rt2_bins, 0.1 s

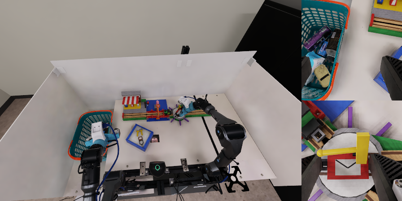R 428 -185 71, 36 35 -87, 70 -71 0, 62. L 213 326 225, 70 12 -71, 17 -99 1, 90. Camera -68 77 866, 62 -3 -79, -7 -100 -1

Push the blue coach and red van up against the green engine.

0 125 126 135 128 128 126 83 128 128 128 128 128 128 8
